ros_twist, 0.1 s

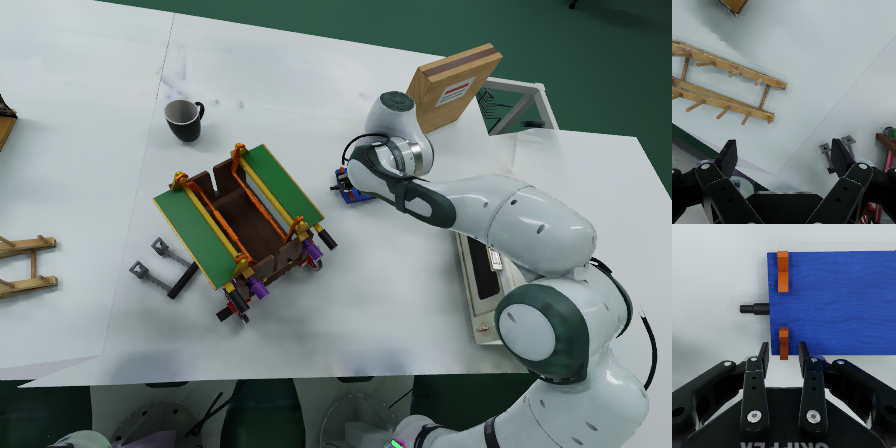R 648 -208 59, -1 2 -100, 28 -96 -2, 35. L 470 520 353, 0 0 -100, 63 -78 0, 85. Camera 150 11 868, 43 -18 -89, -2 -98 19

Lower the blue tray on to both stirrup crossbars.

right_twist: {linear: {x: 0.000, y: 0.001, z: -0.029}, angular: {x: 0.00, y: 0.00, z: 0.00}}
right_gripper: {position: 0.036}
left_twist: {linear: {x: 0.000, y: 0.000, z: 0.000}, angular: {x: 0.00, y: 0.00, z: 0.00}}
left_gripper: {position: 0.085}
